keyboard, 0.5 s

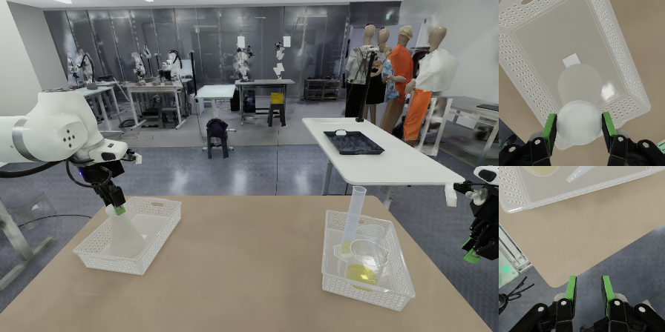R 526 437 403, -13 98 12, 54 -3 84, 29. L -407 418 565, 5 99 9, 82 1 -58, 52. Camera 591, 0 45 90, 100 1 0

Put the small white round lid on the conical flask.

R> x1 L> d1 r1 z20
